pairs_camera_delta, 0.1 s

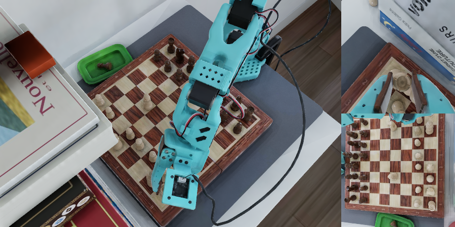R -16 111 480, -30 86 41, -95 -26 -14, 14. Camera 573, 0 -44 -90

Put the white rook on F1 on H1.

position x=+1 y=+5 z=+12 rotation rx=+0.3 ry=+0.2 rz=-0.1 grip=-14
